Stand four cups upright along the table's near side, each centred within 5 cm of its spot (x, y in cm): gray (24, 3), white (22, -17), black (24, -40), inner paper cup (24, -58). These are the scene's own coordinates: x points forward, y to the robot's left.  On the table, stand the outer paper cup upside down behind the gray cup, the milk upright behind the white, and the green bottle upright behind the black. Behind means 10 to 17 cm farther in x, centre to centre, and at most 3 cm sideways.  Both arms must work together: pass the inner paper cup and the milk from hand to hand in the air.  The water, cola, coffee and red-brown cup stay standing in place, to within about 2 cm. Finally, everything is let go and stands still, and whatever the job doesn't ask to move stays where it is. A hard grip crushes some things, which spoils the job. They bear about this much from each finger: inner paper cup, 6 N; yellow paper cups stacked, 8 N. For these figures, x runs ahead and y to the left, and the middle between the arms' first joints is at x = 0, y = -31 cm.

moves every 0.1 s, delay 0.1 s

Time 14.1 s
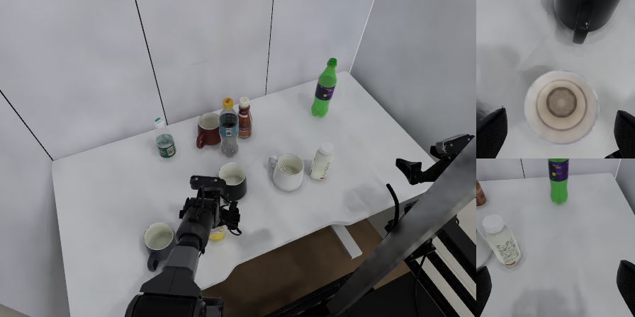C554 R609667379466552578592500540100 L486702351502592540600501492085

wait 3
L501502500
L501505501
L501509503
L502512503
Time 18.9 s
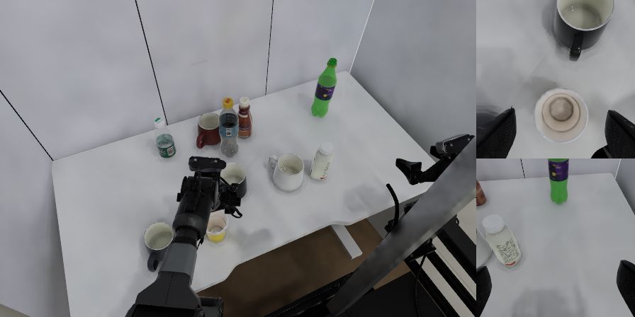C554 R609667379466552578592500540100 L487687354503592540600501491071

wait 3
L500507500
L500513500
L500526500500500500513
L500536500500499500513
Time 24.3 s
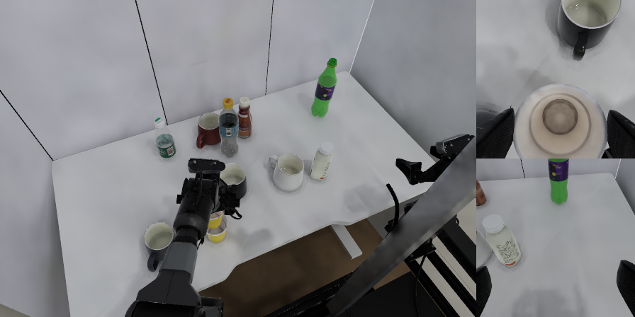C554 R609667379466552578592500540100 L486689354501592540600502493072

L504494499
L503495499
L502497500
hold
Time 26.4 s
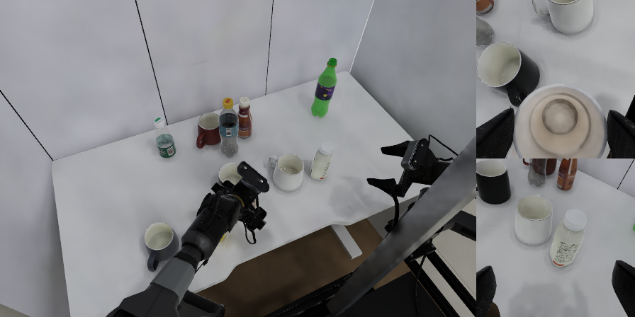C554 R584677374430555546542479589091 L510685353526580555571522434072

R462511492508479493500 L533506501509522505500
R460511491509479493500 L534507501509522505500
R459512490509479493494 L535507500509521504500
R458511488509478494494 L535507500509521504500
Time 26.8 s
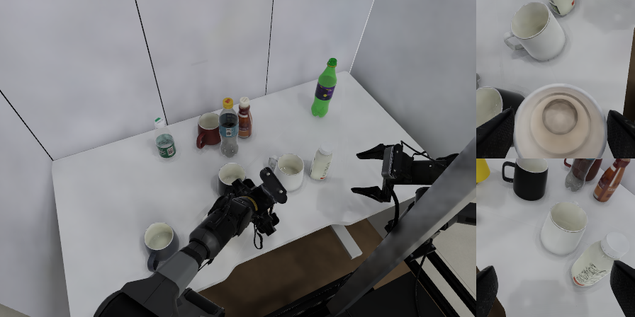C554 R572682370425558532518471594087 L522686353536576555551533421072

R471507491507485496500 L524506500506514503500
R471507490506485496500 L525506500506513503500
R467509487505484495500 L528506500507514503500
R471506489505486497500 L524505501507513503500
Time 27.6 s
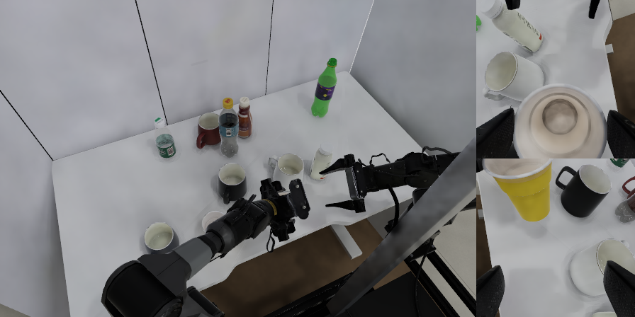C554 R553690361426566513480460590078 L534688352545573552528544414072

R480499493504492499500 L502501503
R482500493504493499500 L502501503
R481500493503493499500 L501501502
R483499494503494500500
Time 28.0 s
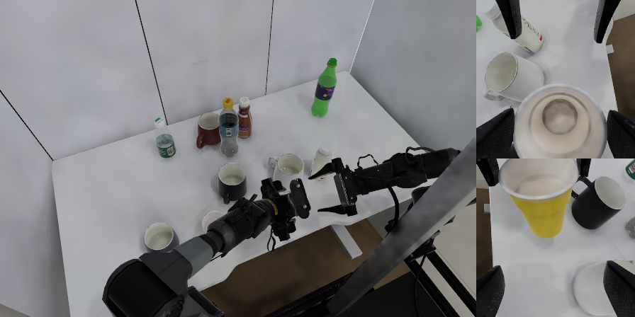C554 R549691359427567510473458587078 L534688353545572552528544415072

R485498495503495500500
R487498495502496500500
R487498495502496500500
R488499496502496500500
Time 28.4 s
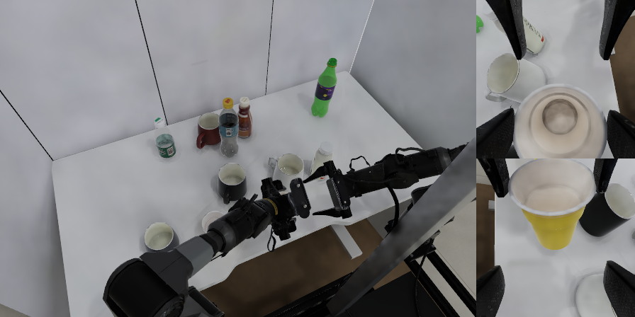C554 R546693357429570508468458585078 L534688353545572553528544415072

R488498496502496500500
R490498497502497501500
R492497498
R494496499
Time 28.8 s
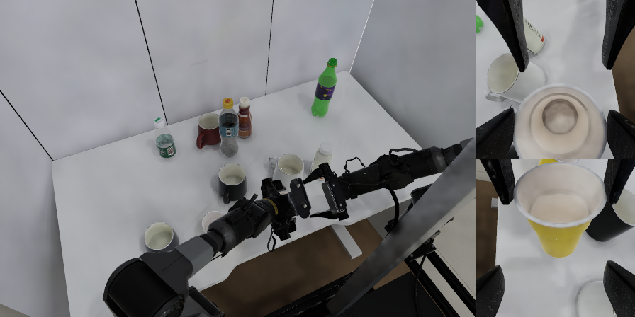C554 R544693356429570507465457583078 L534688353545572553528544415072

R495496500
R495496500
R496496500
R497497500
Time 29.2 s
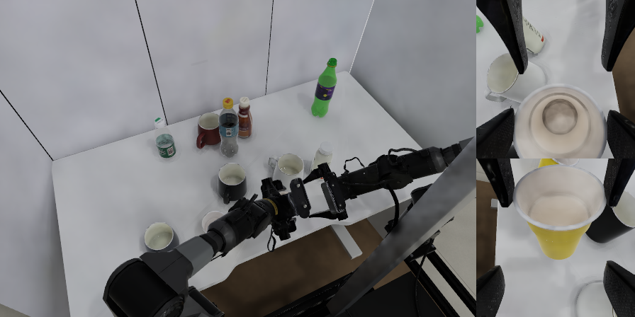C554 R544693356428569507465456583078 L534688353545572553528544415072

R498498499
hold
hold
hold
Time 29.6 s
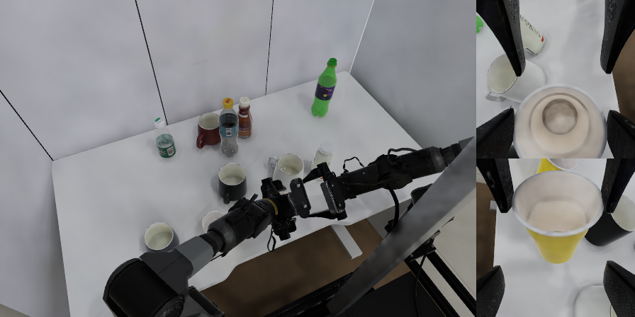C554 R543692356428569507465456583078 L534688353545572553528544415072

hold
R496502501
R492504500
R484507500
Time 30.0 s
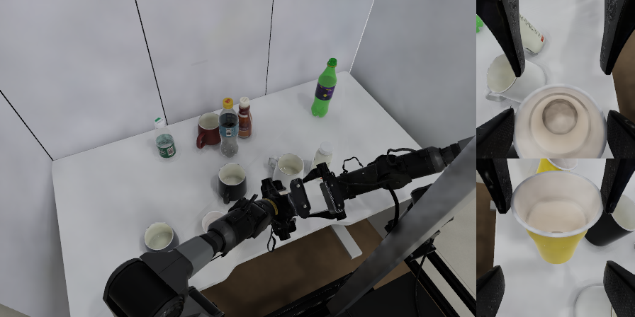C554 R542693356428569507465456583078 L534688353545572552528544415072

R477508500
R476511501
R480511501
R484511501
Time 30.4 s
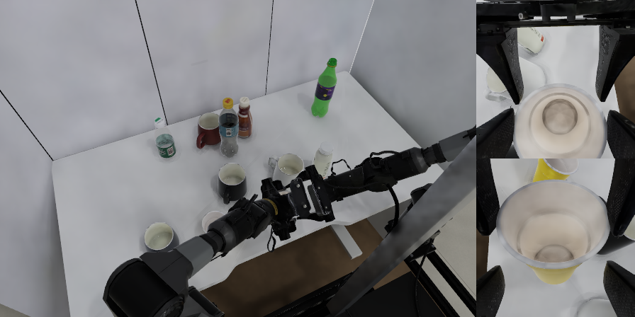C554 R535697356428569506465456583078 L534688353545572552528544415072

R490506501
R492505501
R493505501
R493506501
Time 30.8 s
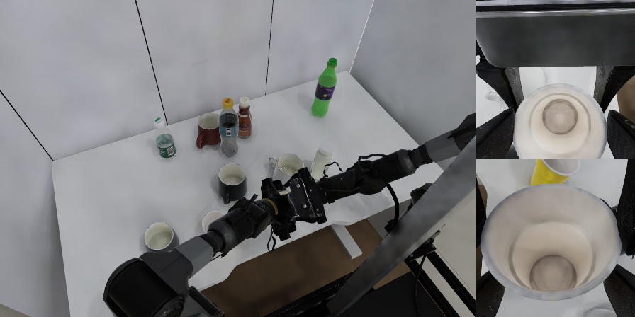C554 R532699357428569507465456583078 L534688353545572552528544415072

R493505500
R493505500
R493505501
R495504501
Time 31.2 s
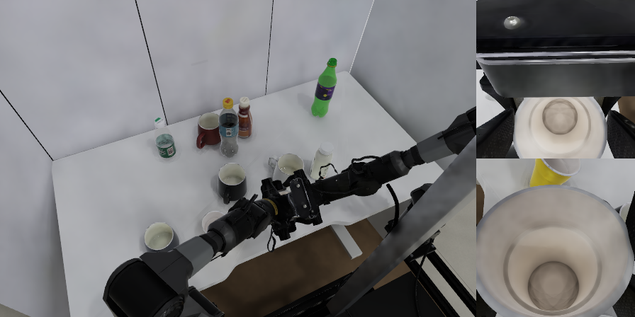C554 R530702357428569507465456583078 L534688353545572552528544415072

R498502501
hold
hold
hold
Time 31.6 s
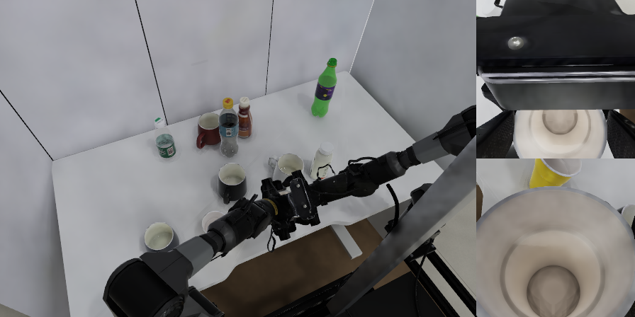C554 R529702357428569507465456583078 L534688353545572552528544415072

R500500501500500500477
R500500501500500500477
R500500500500500500489
hold
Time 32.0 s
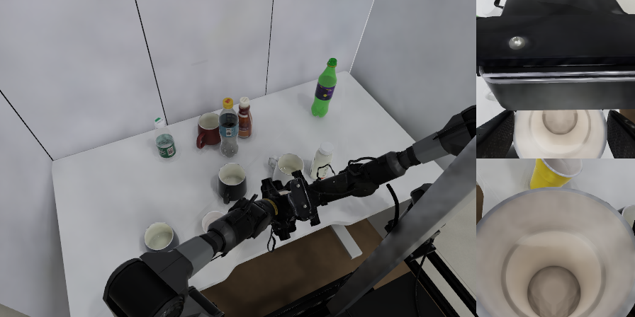C554 R529702356428569506465456583057 L534688353545572552528544415072

hold
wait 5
L500500500500500500520
L500500500500500500520
L500500500500500500511
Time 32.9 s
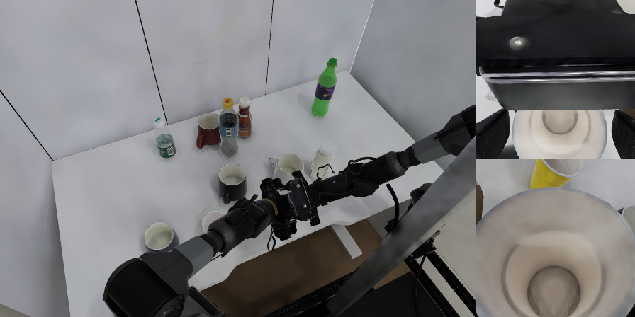C554 R529702356428569506465456582057 L534688353545572552528544415091

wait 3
L497495497
L494490493
L487480485
L481472479
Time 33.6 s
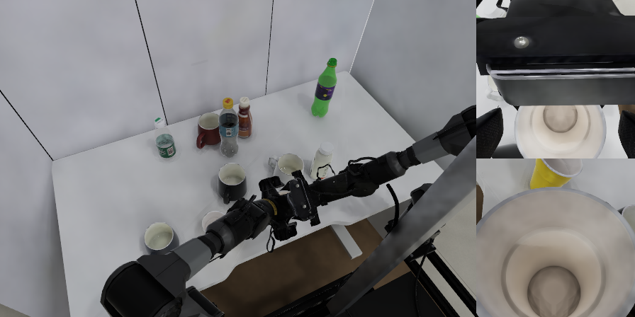C554 R529702356428569506465456582057 L533686351545572553529544415092

L485478483
L492487491
L497494497
L499495499
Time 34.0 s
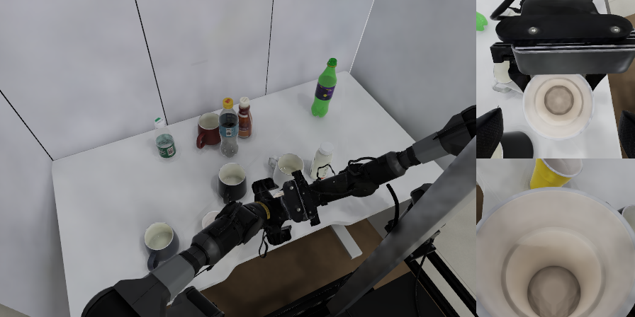C554 R529702356428569506465456582057 L529681347545573552528544415092

L500495499
L500495500
L500496500
L500497500
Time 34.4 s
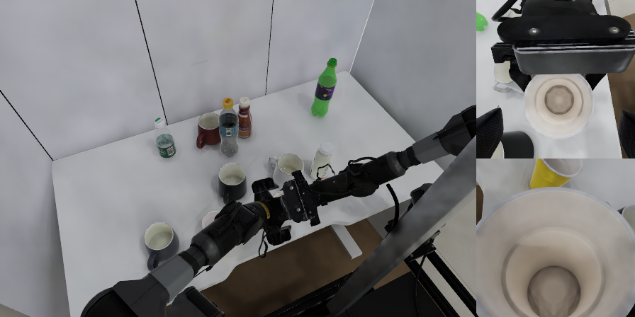C554 R529702356428569506465456582057 L529680347545572553528544415092

hold
hold
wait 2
R505497504498503500500 L494502500498497499500
R509494507495506500500 L489505500497494498500
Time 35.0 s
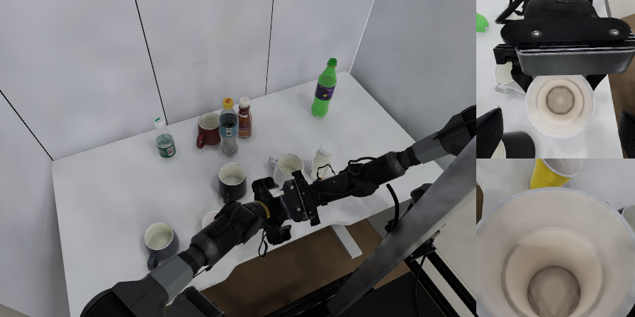C554 R529702356428569506465456582057 L529680347545572553528544415092

R521495514493511500500 L482509500495489497500
R532498521492515500500 L477513499493486497500
R537503523493514499500 L476514499493485497500
R539505523493516498500 L476515499492485497500
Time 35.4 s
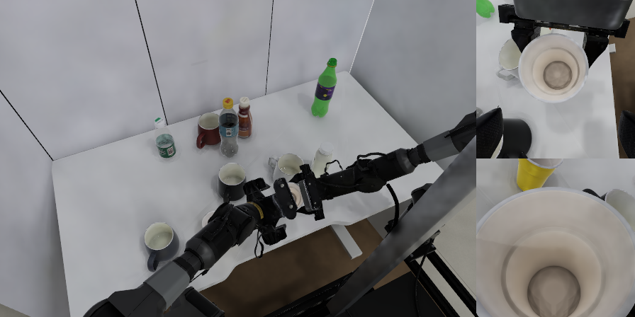C554 R535699363428568512478462590057 L523682347541573555540539417092

R540506523493516498500 L475515499492484497500
R539506522495515498500 L476515499492485498500
R540507522494516498500 L477515498492484497500
R542508522494517498500 L476515498492483497500
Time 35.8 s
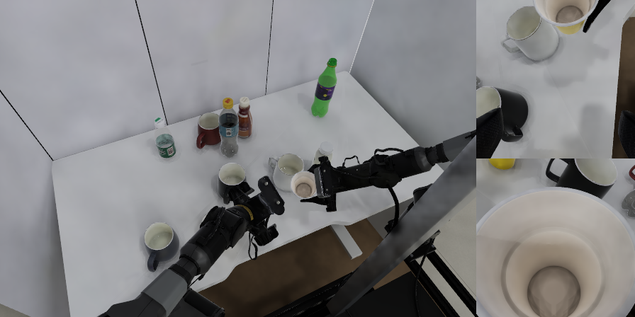C554 R546700371431569520494466594057 L516685347534576556555532423092

R539508519494516498500 L478514498492485498500
R540509518494517499500 L477515498492484498500
R541509518494519499500 L475516498492483498500
R535508515495516499500 L478514497493485499500
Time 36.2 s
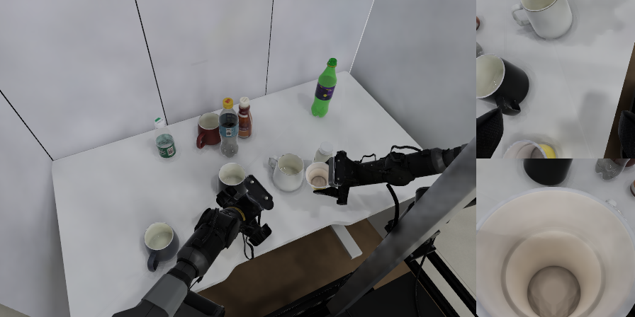C554 R557701378435570530512471595057 L509688347528579555569524432092

R536509514494517499500 L477514497492484498500
R539510515493519499500 L475515498492482498500
R531509510494515499500 L480513498493486499500
R531511510494516499500 L479514497493484498500
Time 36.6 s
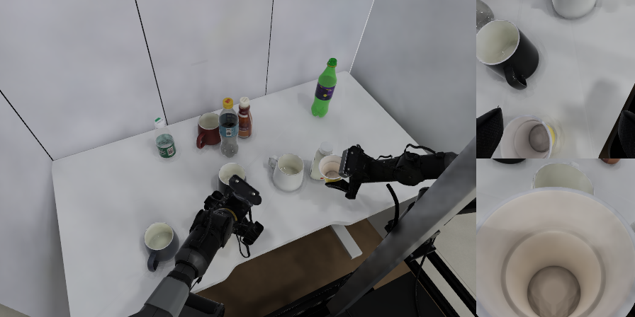C554 R567702384442572538531476592057 L502691347520582554581517444092

R534511512493519500500 L476516497491482498500
R537514515492523501500 L473519497490479497496
R536515515492524501500 L472519496490478497500
R532518517492524502500 L474520496490477497500
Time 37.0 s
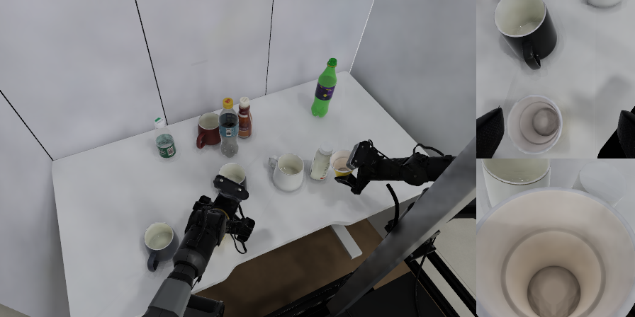C554 R577705391451574546551482584057 L495693348513584552591511461089

R528518519493524503500 L475521496489477497500
R522521525493524504500 L478523498488477496500
R518525526493523504500 L481524500488479496500
R511520519495516504500 L488519500491485497500
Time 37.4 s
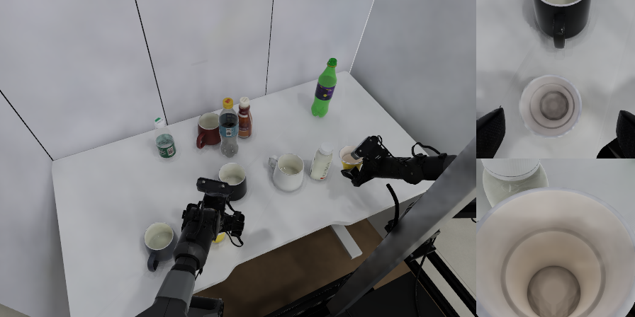C554 R584710400462576553574490567057 L488699347505589545599502484089

R506519513496511504500 L493511500495492499500
R503520508496508503500 L496505501498497500500
R502520507496507503500 L497503501
R502518505497506503500 L497503501
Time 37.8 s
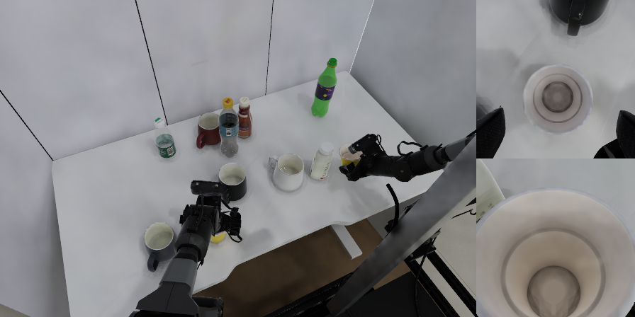C554 R585716405466577554581496558057 L487701347504591541600500491089

R502515504497505502500 L498503501
R501513502498504502500 L498502501
R502510500498502501500 L499501501
R502509499
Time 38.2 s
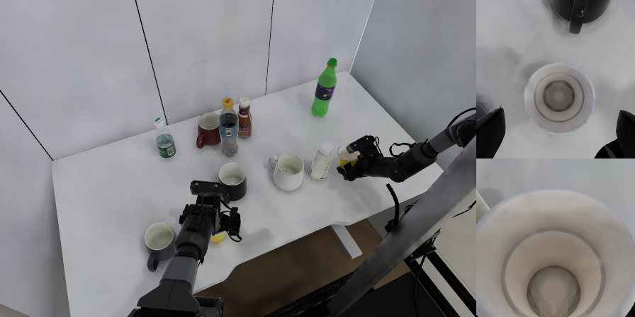C554 R585720407467577554584499554057 L487702347503592540600500491089

R502510497
R501511496
R502510495
R502507494
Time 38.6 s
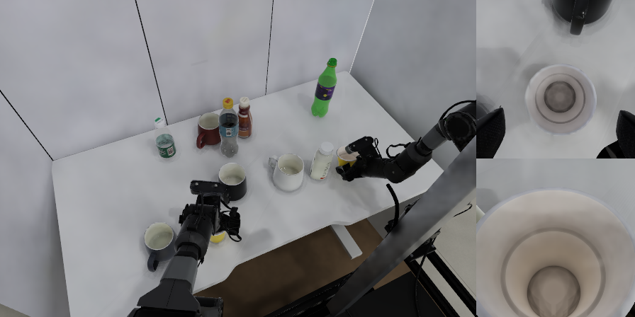C554 R585722408467577555585499553057 L487702347503591540600501491089

R502505494
R503504494498500499528
R503504493498500499528
R503504493498500499515
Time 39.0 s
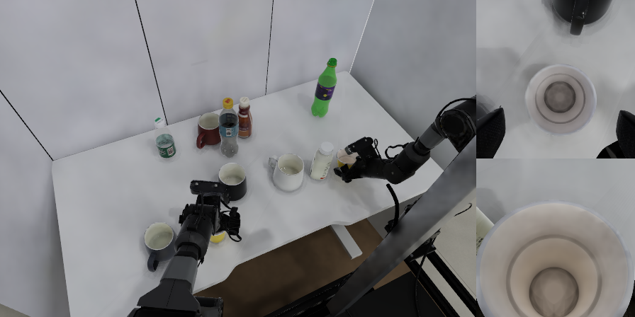C554 R585723408467577555585499553083 L487702347503591540600501491089

R502503495
R501502497
R501501498
R501501498
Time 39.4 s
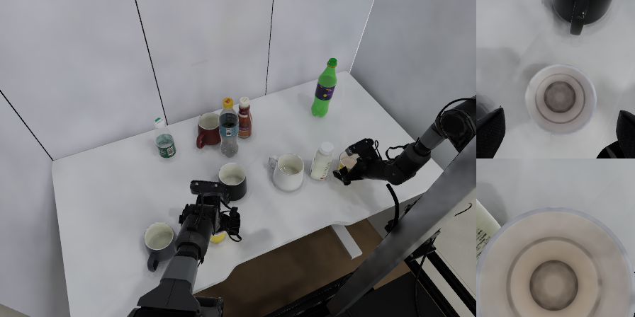C554 R585724407467578554585499553084 L487702347503591540600501491089

R500501499
hold
hold
hold
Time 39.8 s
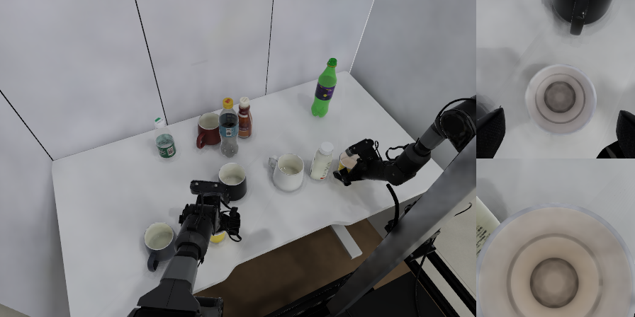C554 R585724407467578554585499553084 L487702347503591540600501491089

L500504501
L500507502
L501515505
L501522507
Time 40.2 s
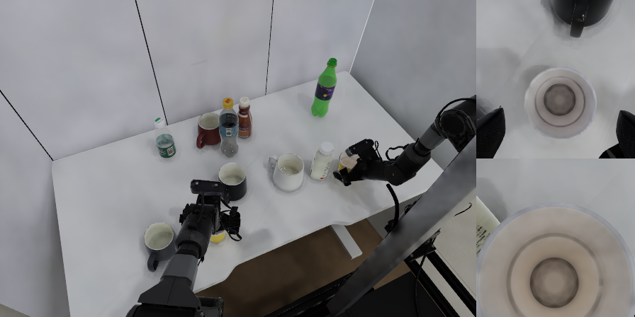C554 R585724407467578554585499553084 L487703349503591541600501491089

L502526509
L501525509
L501518506
L500510502500500500482
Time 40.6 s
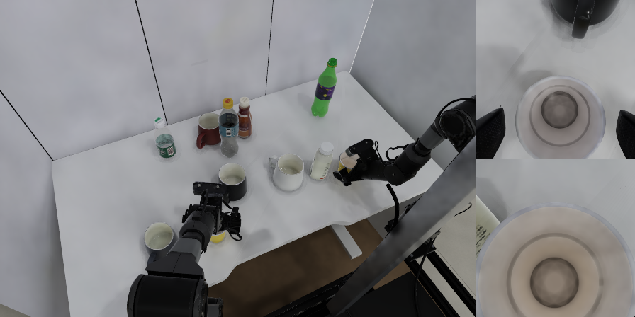C554 R585724407467578554585499553084 L487711352503591540600501491089

L500504499500500500482
L500503498500500500491
L500503497
L500502497
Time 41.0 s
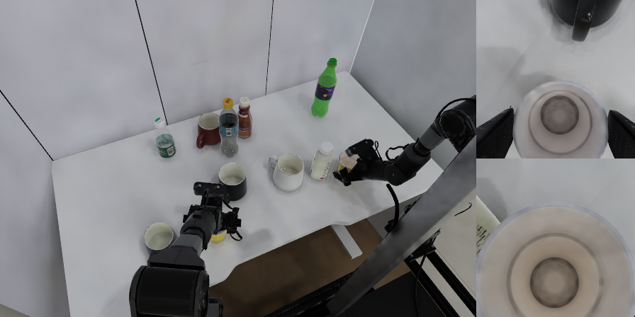C554 R585724407467578554585499553084 L487712353503591542600501491073

L500502497
L499498497
L499493497
L500483497
L500474498
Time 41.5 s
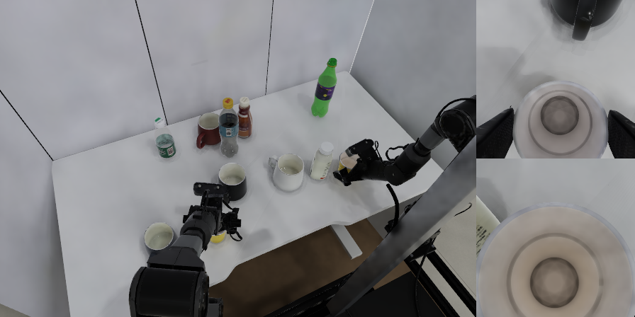C554 R585724407467578554585499553084 L487711351503592540600501491073

L500476501
L501484502
L501491502
L501493502
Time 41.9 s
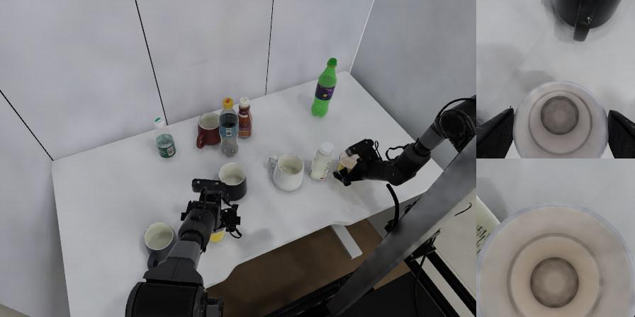C554 R585724407467578554585499553084 L487707351502592540600501492073

L502493503
L502493503
L501495503
L501497501
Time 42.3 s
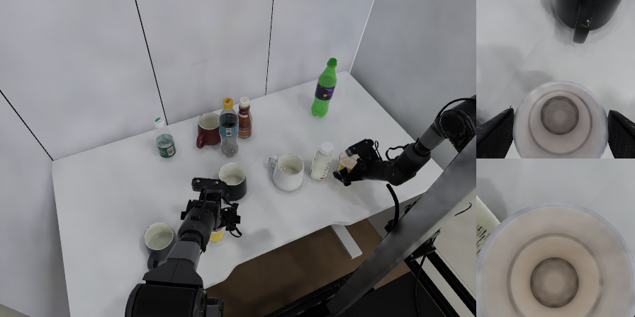C554 R585724406467578554585499553084 L487705352503591541600501491073

hold
hold
hold
hold
